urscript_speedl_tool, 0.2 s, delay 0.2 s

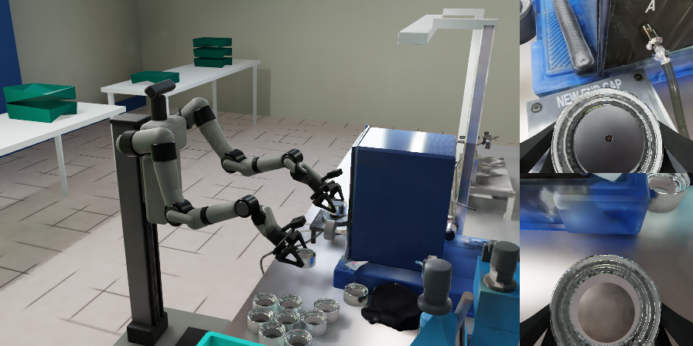R 138 800 1399, 75 59 -28, -36 1 -93, 67. L 282 730 1645, 63 59 -50, -62 0 -78, 67. Base. Camera 855, 0 34 94, 100 0 0

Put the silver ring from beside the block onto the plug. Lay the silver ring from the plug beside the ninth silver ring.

speedl(in_tool([0.136, -0.128, -0.085, 0.21, 0.00, -0.15]), a=5) # right
rq_move(101) # right
speedl(in_tool([0.072, -0.012, -0.047, 0.03, 0.02, 0.00]), a=5) # left
rq_move(100) # left
set_base([0.000, 0.000, 0.00])
